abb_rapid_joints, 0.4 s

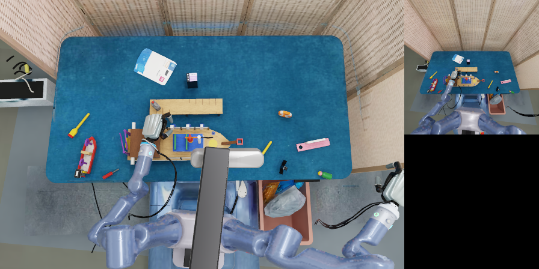R joints -36 -11 34 -123 125 -69 -171, 249 -601 359, 53 24 -81, 77 -54 34, 38, tips -34 81 132, -33 139 133, -28 83 92, -42 84 79, -72 98 93. L joints 4 -122 -52 -102 49 25 77, 415 156 131, 12 -73 -67, 99 4 14, 27, tips 17 82 123, 14 131 126, 15 85 84, 29 85 71, 58 99 87. Camera 167 9 1422, 17 1 -99, 6 -100 0
T_ROB_R: MoveAbsJ [-36.4,-11.1,34.1,-123.1,125.2,-69.3,-171.0], vmax, fine, tool0;
T_ROB_R: g_MoveTo 37.5;
T_ROB_R: Set_thumb [-34.1,80.7,131.6];
T_ROB_R: Set_index [-32.6,139.2,132.7];
T_ROB_R: Set_middle [-27.8,83.4,92.0];
T_ROB_R: Set_ring [-41.9,84.0,78.5];
T_ROB_R: Set_little [-71.7,97.6,92.7];
T_ROB_L: MoveAbsJ [3.8,-121.6,-52.2,-102.5,49.2,24.8,77.0], vmax, fine, tool0;
T_ROB_L: g_MoveTo 26.8;
T_ROB_L: Set_thumb [16.6,82.1,123.2];
T_ROB_L: Set_index [14.2,131.2,125.9];
T_ROB_L: Set_middle [15.0,85.1,84.4];
T_ROB_L: Set_ring [29.1,85.0,70.9];
T_ROB_L: Set_little [57.8,98.9,87.3];

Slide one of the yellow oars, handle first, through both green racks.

T_ROB_R: g_MoveTo 43.2;
T_ROB_R: Set_thumb [-33.8,81.5,131.2];
T_ROB_R: Set_index [-32.6,138.8,132.6];
T_ROB_R: Set_little [-71.6,97.5,92.5];
T_ROB_L: MoveAbsJ [3.4,-115.8,-52.8,-106.8,43.9,26.4,77.6], vmax, fine, tool0;
T_ROB_L: g_MoveTo 32.2;
T_ROB_L: Set_thumb [16.5,82.5,123.0];
T_ROB_L: Set_index [14.3,131.5,126.0];
